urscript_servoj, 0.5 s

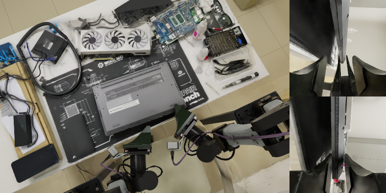R joints 95 115 29 59 66 -59, 144 -85 50, 89 43 -18, 20 -1 98, 22. L joints -95 117 23 69 -71 -113, 119 53 49, 91 -38 -14, 13 -7 99, 48. Camera 106 67 812, 17 -8 -98, -42 -91 0
servoj([1.6507, 2.0046, 0.5132, 1.0229, 1.1605, -1.0379]) # right
rq_move(190) # right
servoj([-1.6607, 2.0350, 0.4013, 1.1976, -1.2314, -1.9679]) # left
rq_move(113) # left

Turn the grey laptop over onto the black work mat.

rq_move(218) # right
servoj([-1.5596, 2.0865, 0.5405, 1.0618, -1.2784, -2.0289]) # left
rq_move(116) # left
